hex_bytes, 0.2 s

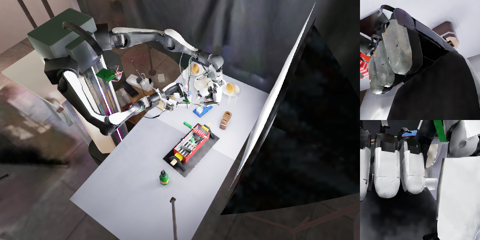R 37 1049 840, 74 64 -21, -53 36 -77, 9, tips 34 87 69, 35 51 74, 22 74 4, 40 70 -7, 51 71 -24. L 107 993 801, -71 42 -57, 57 82 -10, 23, tips 35 -93 82, 36 -43 83, 20 -70 21, 33 -71 6, 48 -69 -7. Camera 1161, 0 83 56, 100 0 0

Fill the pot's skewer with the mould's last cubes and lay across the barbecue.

800800800800800800FFF8008008008008008008008008008008008008008008008008067AF800800800B53800800800800800800800800800800800800800800800
